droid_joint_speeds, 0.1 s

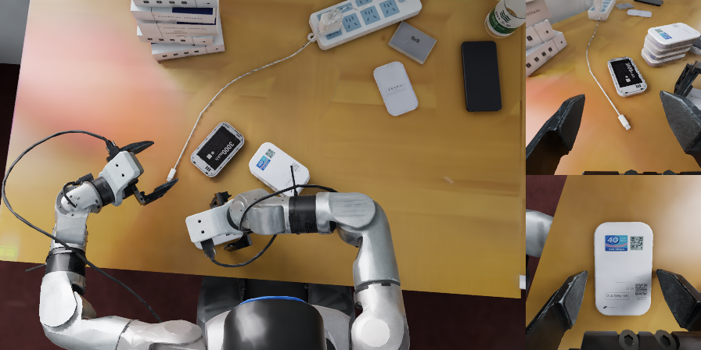R joints -76 -11 82 5 43 51 27, 194 94 13, -12 39 -91, 97 26 -1, 75. L joints -29 73 -43 23 -59 -14 -56, 311 194 87, 45 -78 -43, -86 -51 1, 77. Camera 131 14 1115, 14 0 -99, -4 -100 0

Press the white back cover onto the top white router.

[0.00, 0.00, 0.00, 0.00, 0.00, 0.00, 0.00, 0.10, 0.00, 0.00, 0.00, 0.00, 0.00, 0.00, 0.00, 0.05]
